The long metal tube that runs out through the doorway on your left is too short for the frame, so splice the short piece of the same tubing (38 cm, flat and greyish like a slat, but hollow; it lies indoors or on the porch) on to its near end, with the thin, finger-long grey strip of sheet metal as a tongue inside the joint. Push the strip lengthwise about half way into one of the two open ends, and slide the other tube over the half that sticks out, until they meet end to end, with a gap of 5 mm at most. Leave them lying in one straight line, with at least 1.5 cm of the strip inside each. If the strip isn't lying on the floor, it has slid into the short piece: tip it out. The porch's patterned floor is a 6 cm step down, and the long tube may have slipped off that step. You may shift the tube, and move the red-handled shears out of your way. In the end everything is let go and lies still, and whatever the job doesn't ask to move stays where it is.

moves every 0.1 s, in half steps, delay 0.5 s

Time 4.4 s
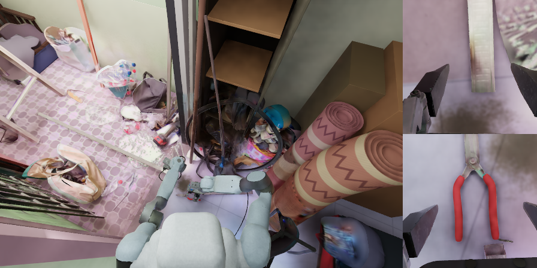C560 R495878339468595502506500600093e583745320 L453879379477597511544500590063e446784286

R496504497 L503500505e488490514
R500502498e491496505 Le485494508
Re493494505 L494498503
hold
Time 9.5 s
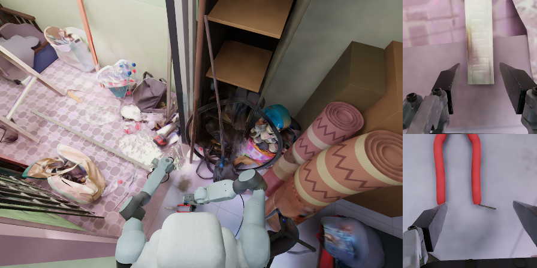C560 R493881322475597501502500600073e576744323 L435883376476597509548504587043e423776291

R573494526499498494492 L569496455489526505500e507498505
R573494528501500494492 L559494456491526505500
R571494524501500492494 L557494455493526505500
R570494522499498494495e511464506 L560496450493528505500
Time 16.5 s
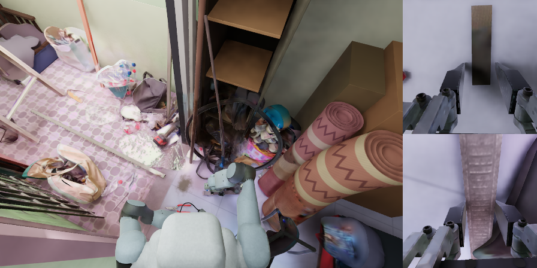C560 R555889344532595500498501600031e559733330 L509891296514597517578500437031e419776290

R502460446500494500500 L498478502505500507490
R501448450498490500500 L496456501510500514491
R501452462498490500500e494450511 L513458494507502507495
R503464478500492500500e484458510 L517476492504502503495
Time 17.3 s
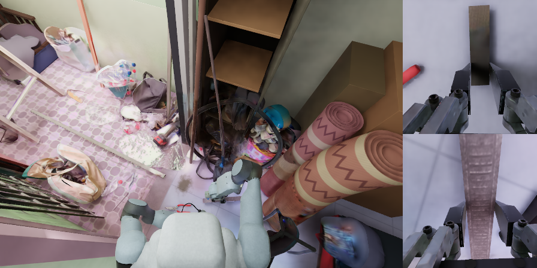C560 R556881330531595502494500600031e565726332 L508887296508597522578508438019e420775291

R507490495500496500500e485484504 L502494498
R507490493e481484503 L502496498
R506488497500496498500 Le507494511
R507488495500496498500 Le506494513
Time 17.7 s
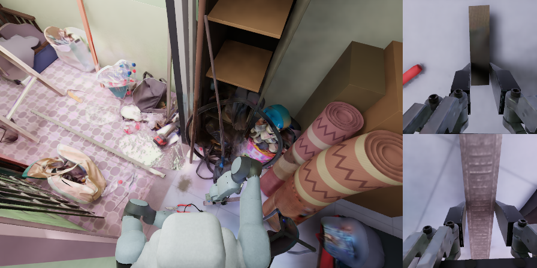C560 R556876327531595503488500599031e563719333 L509884296507597523578510438019e421776291

R505492497 L504498503
R502496498
hold
hold
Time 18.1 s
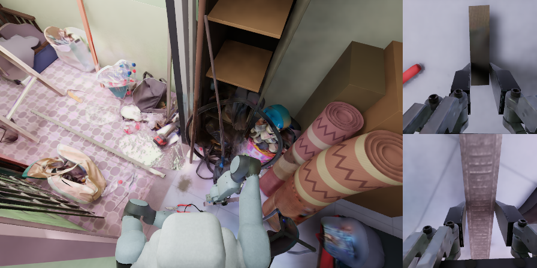C560 R557874326531595504486500599031e561717334 L509884296507597523578509438019e421776292

hold
hold
hold
R500498498500484500500 L479500521502486502500
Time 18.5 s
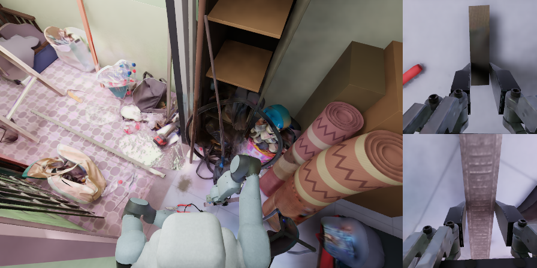C560 R557873326531595504485500599031e561716334 L509884296507597523577510437019e422775293

R498498498500470500500 L459498545503472505500
R499500492498478500500 L460500543503476505500
R501500492498478500500 L460500543501478504500
R499500496500470500500 L453500546501472504500
R499498494500476500500e500502500 L459500545501476504500
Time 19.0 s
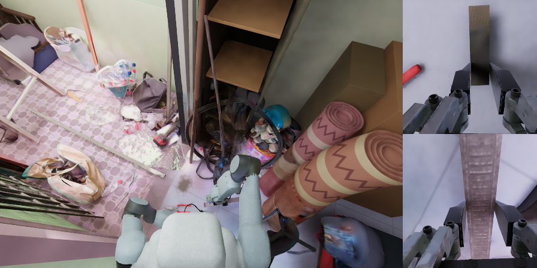C560 R557873326531595506480500598031e560715334 L509884297506597523579509440019e421775293

R501498492498476500500e506502499 L460500543501476504500e486504486
R499500490498472500500 L453498550501470504500e484504484
R498500488498478500500 L456502542501476504500
R499500490498478500500 L458500543501476504500
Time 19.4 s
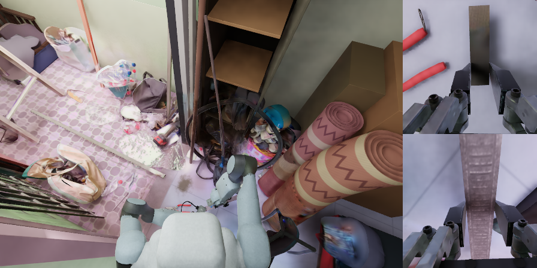C560 R556873326529595512461500592031e556715334 L500883306499597525589513456019e419775291

R499500494500470500500e500504500 L451500548501470506500
R499500494500476500500e512506500 L457500545503476505500
R502502488498478500500 L457500545503476505500
R495500489498470500500 L449500547501470504500
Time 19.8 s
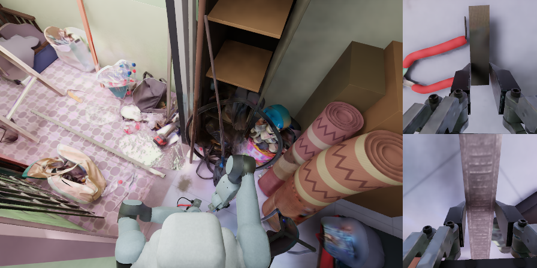C560 R556872325526595517446500584031e555715334 L493883314493596525595515471019e416775290

R499500492498478500500 L460500541501478504500
R501500492498476500500e514506500 L458498543503478505500
R499500496500466500500e516506500 L455498546501472504500
R502500486500466500500 L448498553503468505500
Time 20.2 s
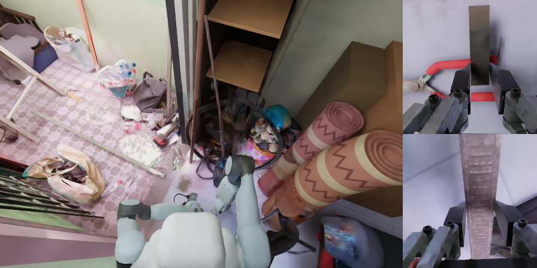C560 R555872325523595522431500572031e554715334 L486883322486596524598517488019e415774290

R500500484498464498500 L450498554505468505500
R499500490498462498500 L457500545503468505500
R499500492498462500500e508506499 L460500541506466503500
R499502492498464498500e512506500 L464500539508466501500
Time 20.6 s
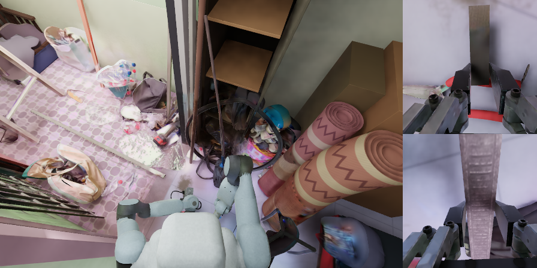C560 R554872324517595526417500555031e551715334 L478883330480596522598519506019e415774290

R495504495500464498500 L465502532508468501500
R484508500500462500500 L470502528506470501500
R484508500498462500500e506508499 L470502524506470501500e507496509
R485508504500464498500e512506500 L472502526508470501500e507494511
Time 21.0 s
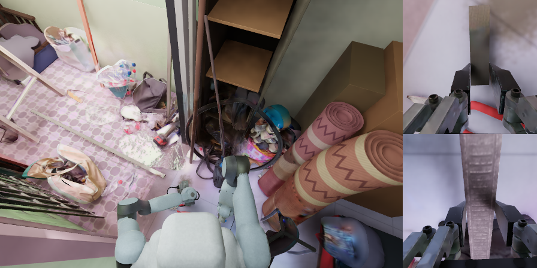C560 R553872323509595530405500530031e549716334 L470882340473594520593521529019e415774290

R485508506500464500500 L472500528508474501500
R481510505500464500500 L477502523506476501500
R485510508500462498500e506504499 L477502523506476501500
R485510506500464498500e512504500 L479500519504478501500
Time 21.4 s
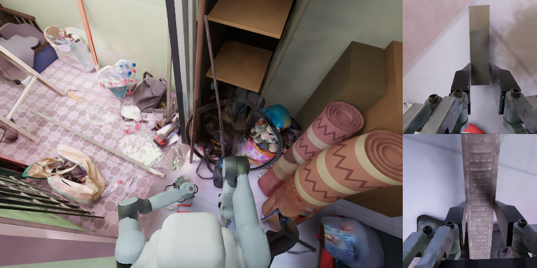C560 R550873322502595531400500506031e549717334 L465883345469593518586519548019e417774291

R485508508500466500500 L477500517504480501500
R483508508500464500500 L479500517504482501500
R482510510500462498500e508502499 L484502516504482501500e502492514
R476514515500462498500e512504500 L486500516504484501500e502490516
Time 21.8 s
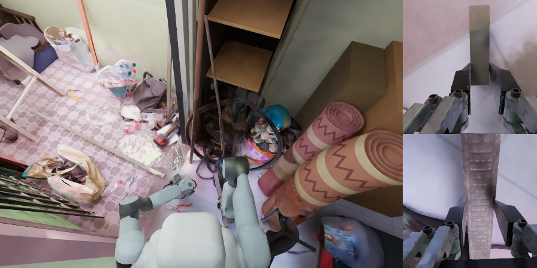C560 R546874323493595530402500478031e549718334 L461883350466592517576516563019e418774292

R467516520502464500500 L483498520506486501500
R454522526502464500500 L484500514504486501500
R448528527500462500500e508516497 L484502512504486501500
R443528532502466500500e512518498 L488502511502486500500
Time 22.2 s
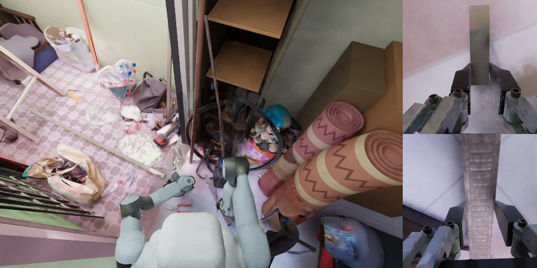C560 R541876324485595526414500449031e549718334 L457883353464592514565514575019e420774293

R451522534502474500500 L489500509502488500500e502490512
R460518525502478500500 L491500509502492500500e498488514
R478510515502488500500e522512499 L491498509
R482510510500492500500e533514498 L489500505502496500500
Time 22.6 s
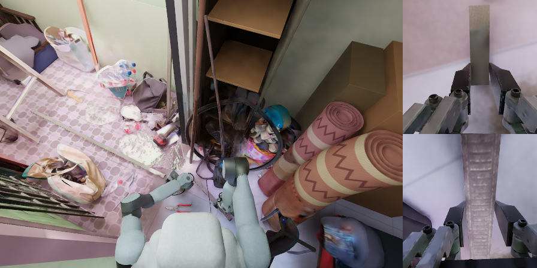C560 R533880327478595520432500427031e549720333 L454883357462591514557511581019e421773295

R481512509500490502500 L492502503502494500500
R474512515502488502500 L489502505502494500500
R484510510500490500500e525514497 L492502503e499490510
R489508507500492500500e541514496 L496500501500496500500e498490512
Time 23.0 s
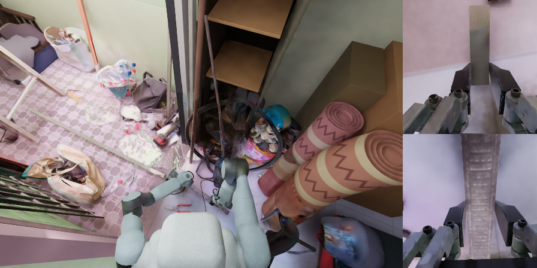C560 R525883331475595517445501417031e550722333 L453883358461591513553510584019e421772296

R490506511 L489498507
R489504507502498500500 L492500503
R491506505500496500500e533512495 L494502501500496500500
R491506505500494500500e544516492 L491502505502494500500
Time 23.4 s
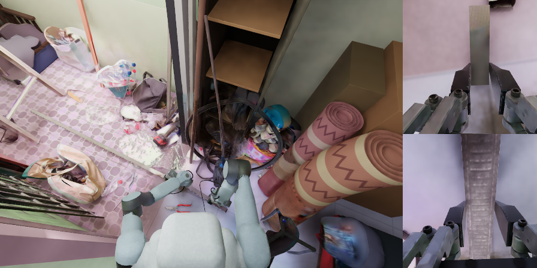C560 R522885332474595515451500413031e553724333 L453883359461591513550509586019e421772297

R490506511502498500500 L491500507502492500500
R489504509 L495500503
R495504503e523510495 Le501492510
Re525508495 Le499492508
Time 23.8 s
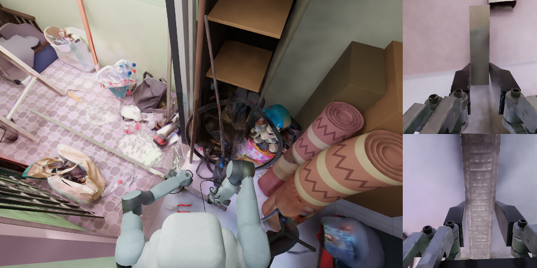C560 R520886333473595514455500411031e558726332 L452883359461591512548509587019e421771298

L494498503
R497500504 L494500501
L496502497
hold
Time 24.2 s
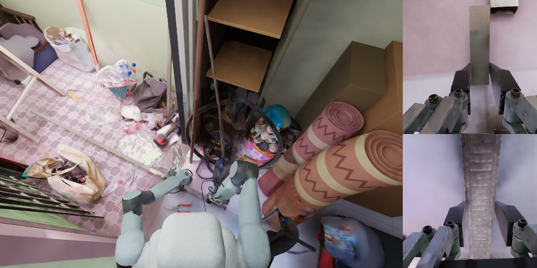C560 R519887334473595514457501410031e562728331 L451883360461591511545508589019e422771298

hold
hold
hold
hold
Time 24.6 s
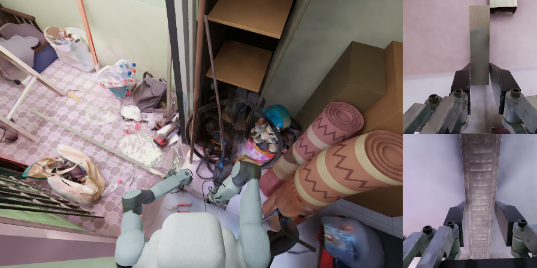C560 R519887334473595514456501410031e564729331 L451883361460591512545508589019e422770299

L507504509499498490500
R498500502498500500500 L514510516497498481500
Re529508494 L511510520497498477500
R496500501498500498500e536512491 L513512520497498477500
R496500501 L512512518497496479500
R492498501 L512512516497496479500
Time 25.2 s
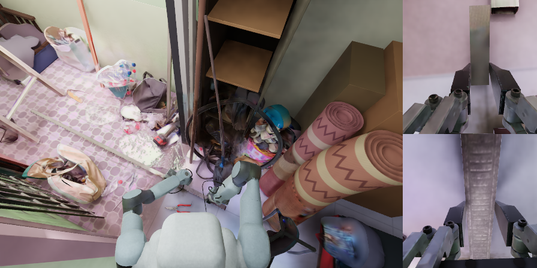C560 R519887334473595514456501410031e565729331 L452884361463592511546507589019e421770299

R497500504498498498500 L509510511498498486500
R498500502e527510492 L501508508499498492500
R494498503498500498500e532514488 L506506503
R495500503 L504504503
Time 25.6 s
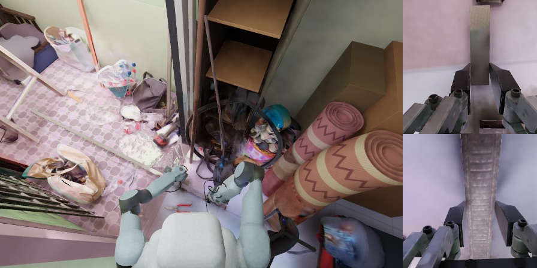C560 R519887334474596513456500410031e569730330 L455886365478597509545502589019e419770298

R494500503498500498500 L500502502
R497500504 L495502505
R494498501e517510492 L491500509
R495498503498500498500e521512491 L484500510
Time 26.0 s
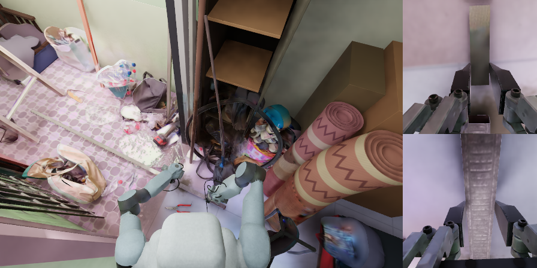C560 R519887335475596512456500410031e570731329 L455887367485599507544500590019e418770298

R491500505 L480500513
R485500508 L473502516
R478500511500498498500 L465502521
R474502513 L458502522
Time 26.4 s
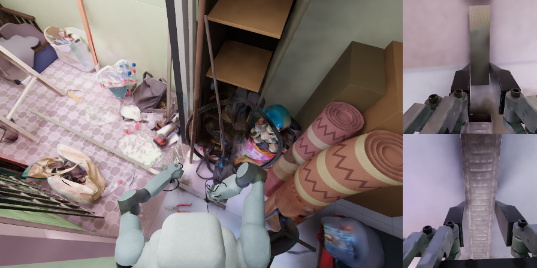C560 R518888335476596512456500410031e572732329 L455888367485599507545500590019e418770298

R468500516e503520492 L461504521
R470502514e510524489 L465506519
R470502514 L476504513
R468500516 L484502510
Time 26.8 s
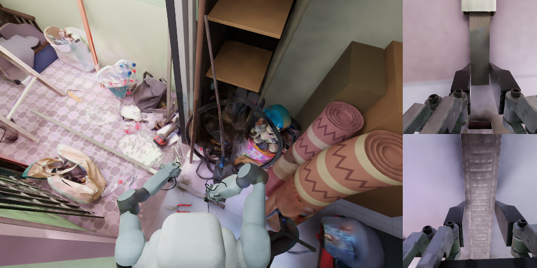C560 R516888336478597511456500410031e573734328 L450888370485599507545500589019e418769299

R469500518 L495502505502500500514
R470502516e497520492 L499500504502500500514
R474502515e503524490 L502500502500500500511
R474502511
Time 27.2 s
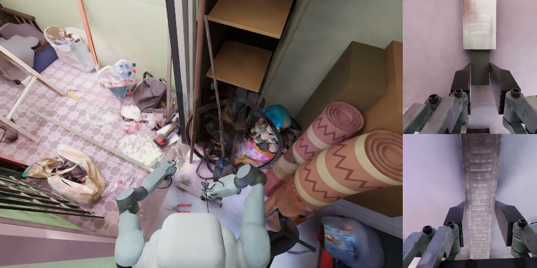C560 R510888339478597511457501410031e572737327 L442889373485599507544500590019e417768299

R482500512 L511474495500500500515
R487500508 L523452493498500500515
R493500505498500498500e509516491 L525448497500500500510
R494502503e514520488 L522456501500500500512e489498494
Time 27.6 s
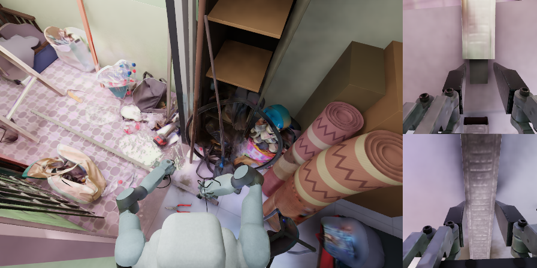C560 R504888342478597511457501410031e569739327 L441889374485599508544500590032e416767299

R494500501 L517466496500500500510e493500495
R498500502 L517476494498500500507
R499500504 L513480494
L510482497
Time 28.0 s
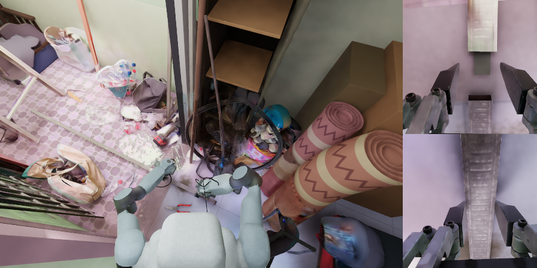C560 R501889344478597511457501410031e568742326 L444883373484599507544501590046e414766299

R498500502e514514490 L508486499
Re516516488 L505490497
R498500500 L504490499
L506490499
